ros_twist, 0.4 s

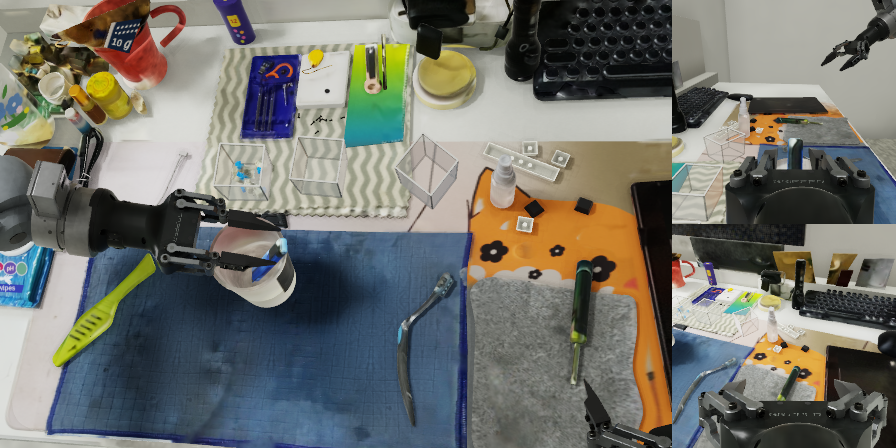R 297 -344 172, 78 23 -59, 28 -96 0, 102. L 428 21 120, -5 -96 -27, -100 4 3, 38. Camera 148 -198 855, 38 18 -91, 7 -98 -17

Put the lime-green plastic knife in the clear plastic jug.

right_twist: {linear: {x: 0.000, y: 0.000, z: 0.000}, angular: {x: 0.00, y: 0.00, z: 0.00}}
right_gripper: {position: 0.102}
left_twist: {linear: {x: 0.012, y: 0.066, z: 0.054}, angular: {x: 0.19, y: 0.22, z: 0.15}}
left_gripper: {position: 0.039}
